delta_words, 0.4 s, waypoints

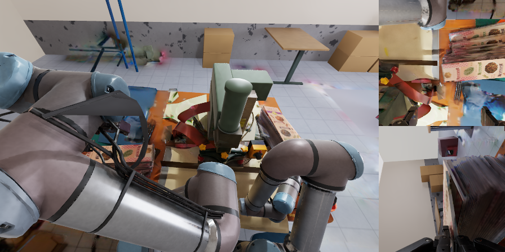R 590 770 452, 63 17 76, -20 98 -5, 5. L -247 385 342, 5 88 47, -100 1 8, 88. Camera 954, 0 72 69, 100 0 0

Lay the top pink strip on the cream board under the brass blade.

R right 16 up 41 near 16 tipaway 0 close 5
